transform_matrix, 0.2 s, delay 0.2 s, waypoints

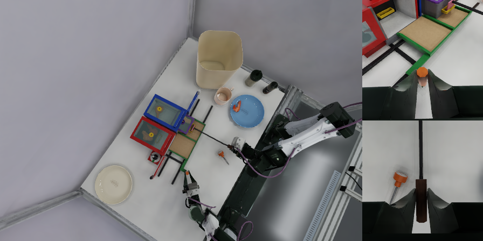R 187 -67 77, 75 5 -66, 7 -100 0, 18. L 319 172 63, 72 -68 -14, -69 -72 0, 16. Camera 405 95 986, 10 -15 -98, -84 -54 0
right matrix: 0.654 0.073 0.753 0.187 0.049 -0.997 0.054 -0.067 0.755 0.002 -0.656 0.077; gripper: 0.018
left matrix: 0.102 -0.692 0.715 0.319 -0.101 -0.722 -0.684 0.172 0.990 -0.002 -0.144 0.063; gripper: 0.016

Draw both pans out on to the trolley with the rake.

right matrix: 0.658 0.051 0.751 0.163 0.043 -0.999 0.029 -0.074 0.752 0.013 -0.659 0.078; gripper: 0.000
left matrix: 0.116 -0.680 0.724 0.319 -0.111 -0.733 -0.671 0.173 0.987 -0.003 -0.160 0.058; gripper: 0.009
